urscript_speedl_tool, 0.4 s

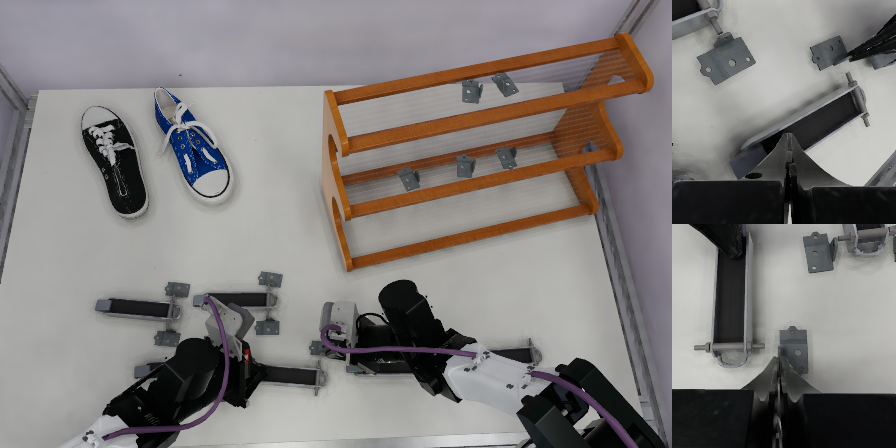R 26 972 210, -86 51 7, 11 5 99, 2. L -84 970 182, 62 58 53, 78 -42 -46, 0. Camera 1003, 3 91 42, 100 -4 0

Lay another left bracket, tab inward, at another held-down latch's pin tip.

speedl(in_tool([-0.005, -0.011, 0.005, 0.00, 0.00, 0.00]), a=5) # right
rq_move(255) # right
speedl(in_tool([-0.001, 0.002, 0.001, 0.00, 0.00, 0.00]), a=5) # left
rq_move(255) # left
